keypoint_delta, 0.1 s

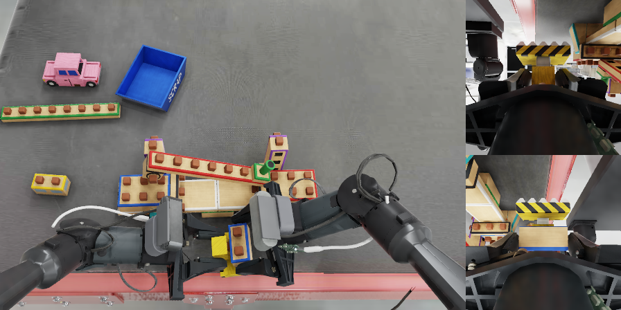R 41 708 208, -73 68 -8, 8 -2 -100, 63. L -2 729 204, 94 34 7, -8 2 100, 31. Camera 840, 3 88 47, 100 -3 0

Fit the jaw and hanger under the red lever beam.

R484492494488481452482480532 L509484496510478462504479524
